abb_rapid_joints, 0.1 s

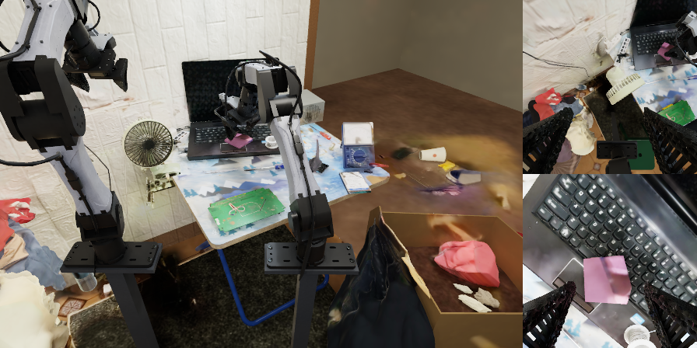R joints 17 144 131 -62 -11 -32, 517 -36 60, 20 26 -95, 77 -64 -1, 94. L joints 11 77 99 -84 6 10, 275 270 317, 47 0 -88, 0 -100 0, 94. Camera -518 -122 625, 81 1 -59, 1 -100 0
T_ROB_R: MoveAbsJ [16.9,143.7,131.5,-61.9,-10.7,-31.8], vmax, fine, tool0;
T_ROB_R: g_MoveTo 94.0;
T_ROB_L: MoveAbsJ [11.4,76.9,99.2,-84.3,5.7,9.9], vmax, fine, tool0;
T_ROB_L: g_MoveTo 94.0;

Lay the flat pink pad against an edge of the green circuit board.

T_ROB_R: MoveAbsJ [17.1,143.2,127.7,-58.6,-10.8,-32.6], vmax, fine, tool0;
